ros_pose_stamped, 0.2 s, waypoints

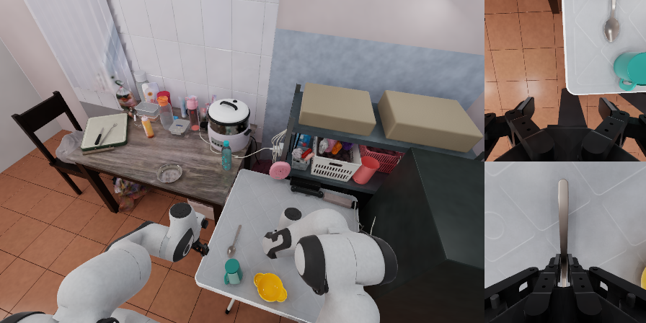R 447 -192 68, 0 0 -100, -100 3 0, 8. L 333 208 208, 0 0 -100, -26 -97 0, 85. Camera -47 -11 1188, 69 4 -72, 10 -99 3
right_pose: {position: {x: 0.4466, y: -0.1925, z: 0.0685}, orientation: {x: 0.696, y: -0.718, z: 0.000, w: 0.003}}
right_gripper: {position: 0.0083}
left_pose: {position: {x: 0.3327, y: 0.2079, z: 0.2077}, orientation: {x: 0.992, y: -0.129, z: 0.000, w: 0.001}}
left_gripper: {position: 0.0850}

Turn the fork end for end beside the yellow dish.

right_pose: {position: {x: 0.4376, y: -0.2102, z: 0.0710}, orientation: {x: 0.827, y: -0.562, z: 0.002, w: -0.001}}
right_gripper: {position: 0.0003}
left_pose: {position: {x: 0.3325, y: 0.2082, z: 0.2079}, orientation: {x: 0.992, y: -0.129, z: 0.000, w: 0.001}}
